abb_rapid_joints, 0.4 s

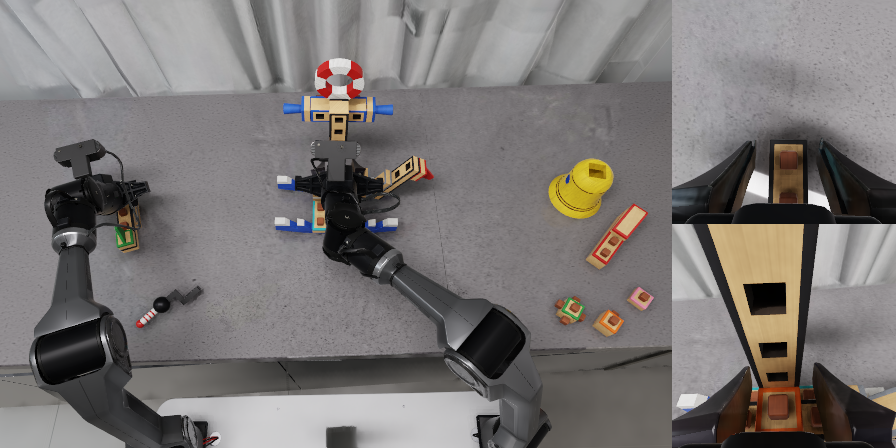R joints 47 112 -96 -60 44 82, 476 -7 120, 86 -1 -51, -3 -100 -4, 49. L joints 18 105 -87 -2 45 2, 456 439 52, 48 14 -86, 28 -96 0, 51. Camera -6 -8 888, 42 1 -91, -2 -100 -2
T_ROB_R: MoveAbsJ [46.7,112.3,-95.7,-60.3,44.2,82.3], vmax, fine, tool0;
T_ROB_R: g_MoveTo 49.4;
T_ROB_L: MoveAbsJ [18.4,105.0,-86.6,-2.1,45.3,2.1], vmax, fine, tool0;
T_ROB_L: g_MoveTo 50.5;

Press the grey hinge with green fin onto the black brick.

T_ROB_R: MoveAbsJ [46.5,112.5,-96.1,-60.1,43.6,81.8], vmax, fine, tool0;
T_ROB_R: g_MoveTo 0.0;
T_ROB_L: MoveAbsJ [18.4,104.8,-86.1,-2.1,44.9,2.0], vmax, fine, tool0;
T_ROB_L: g_MoveTo 0.0;
